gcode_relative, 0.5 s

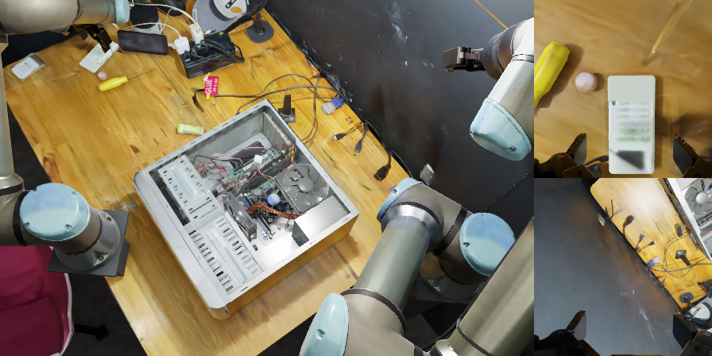R 256 -349 623, 49 0 -87, 0 100 0, 88. L 688 607 64, 0 0 -100, 49 87 0, 87. Camera -298 -14 1329, 40 2 -92, 7 -100 1

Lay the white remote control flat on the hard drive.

T2 G91 G1 X-0.8 Y2.4 Z-12.9 A0.1 B0.0 C0.4 S87.2
